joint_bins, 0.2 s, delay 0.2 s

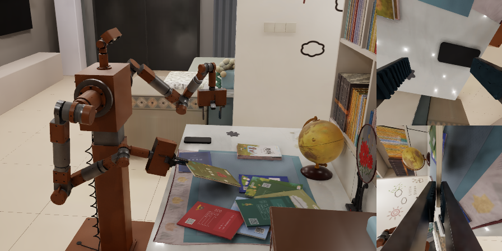R joints 82 -97 -95 -128 21 57 63, 385 -126 116, 84 41 -36, -32 -15 -93, 6. L joints -134 -68 115 -111 -51 136 29, 468 411 153, 1 0 -100, -97 -26 -1, 88. Torso joints 65. Base. Head 0 52. Camera 602 -1717 877, -12 93 -34, 99 12 0

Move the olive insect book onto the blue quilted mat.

124 130 128 125 129 126 128 0 128 128 128 128 128 128 128 254 128 128 128 128 128 128
